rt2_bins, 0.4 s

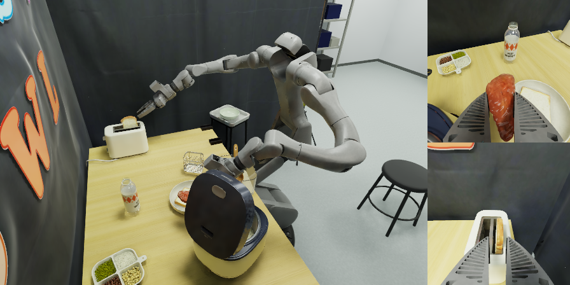R 663 -406 224, 85 0 -53, -1 -100 0, 34. L 535 260 158, 68 -24 -69, -34 -94 0, 53. Camera 722 1017 953, -28 -78 -56, -94 34 0

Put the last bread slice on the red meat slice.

0 129 126 128 126 125 127 183 128 128 128 128 128 128 228
